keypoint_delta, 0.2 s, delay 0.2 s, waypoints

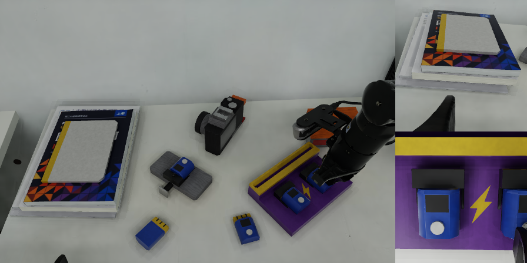R 221 524 356, -12 98 13, 80 2 60, 0. L -254 440 167, 9 33 94, 99 -11 -6, 100. Camera 581, -3 74 67, 100 4 0

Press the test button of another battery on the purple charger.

R464487475501499508501498508
